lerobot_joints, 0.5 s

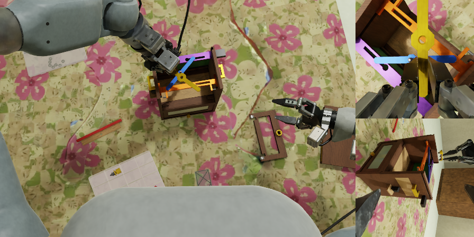R joints -5 10 -80 85 -58 36 49, 355 -266 306, 31 88 -35, 19 30 93, 101. L joints -37 -67 105 -79 -39 -12 41, 476 7 293, -11 -42 -90, -75 63 -20, 12. Camera 97 6 1200, 26 0 -97, -2 -100 0
{"right_j1.pos": -5.0, "right_j2.pos": 10.4, "right_j3.pos": -80.0, "right_j4.pos": 84.6, "right_j5.pos": -57.5, "right_j6.pos": 35.7, "right_j7.pos": 48.5, "right_grip.pos": 100, "left_j1.pos": -36.6, "left_j2.pos": -67.4, "left_j3.pos": 105.2, "left_j4.pos": -79.2, "left_j5.pos": -38.6, "left_j6.pos": -12.0, "left_j7.pos": 40.9, "left_grip.pos": 12}

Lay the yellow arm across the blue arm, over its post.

{"right_j1.pos": 0.1, "right_j2.pos": 10.9, "right_j3.pos": -86.1, "right_j4.pos": 84.6, "right_j5.pos": -56.9, "right_j6.pos": 35.0, "right_j7.pos": 49.2, "right_grip.pos": 100, "left_j1.pos": -35.2, "left_j2.pos": -73.4, "left_j3.pos": 103.9, "left_j4.pos": -71.4, "left_j5.pos": -42.1, "left_j6.pos": -5.1, "left_j7.pos": 49.4, "left_grip.pos": 0}
